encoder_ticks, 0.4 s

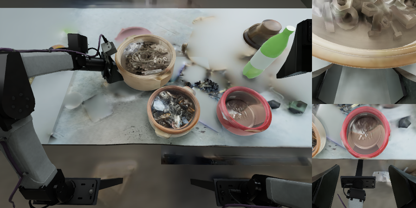R joints -11 86 109 -87 -6 -9, 279 -352 298, 45 2 -89, -1 -100 -2, 87. L joints -1 126 84 -12 53 43, 492 180 43, 35 -80 -49, -90 -43 6, 72. Camera 55 0 564, 45 1 -89, 1 -100 0
1919,3030,3289,1063,1978,1942,87,2038,3482,3009,1914,2647,2535,72

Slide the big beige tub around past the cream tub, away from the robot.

1919,3030,3289,1063,1978,1942,87,1987,3564,3154,1864,2765,2594,72
